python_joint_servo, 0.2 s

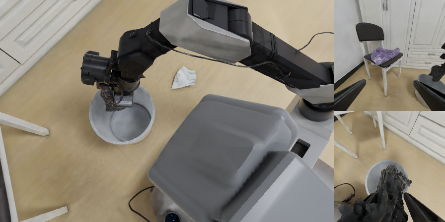R joints 36 131 -105 33 -13 -5, 412 -57 407, 22 14 -97, 59 -81 1, 49. L joints 1 2 -1 0 3 -1, 144 342 577, 92 5 -38, 5 -100 -1, 89. Camera 181 37 1117, 13 -18 -97, -80 -60 0
right.servo_j([0.630, 2.278, -1.840, 0.573, -0.219, -0.084])
right.gripper.move(0.049)
left.servo_j([0.020, 0.037, -0.022, 0.005, 0.053, -0.014])
left.gripper.move(0.089)

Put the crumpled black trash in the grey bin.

right.servo_j([0.636, 2.396, -1.902, 0.532, -0.212, -0.088])
right.gripper.move(0.008)
